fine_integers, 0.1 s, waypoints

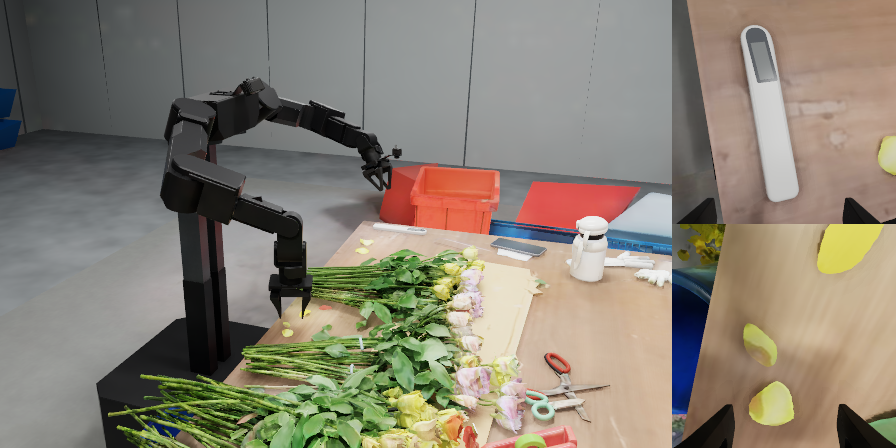R 402 -450 44, -2 2 -100, 94 34 -1, 49. L 418 323 147, 46 -24 -85, -18 -97 17, 59. Camera 973 -1739 788, -31 89 -34, 94 33 0
40204,-44969,4421,-17903,-25483,-113,4948,41845,32296,14687,28280,-1937,7336,5872

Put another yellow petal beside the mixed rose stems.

40224,-47396,4596,-18042,-25691,82,4984,41883,32305,14713,28252,-1961,7277,5960
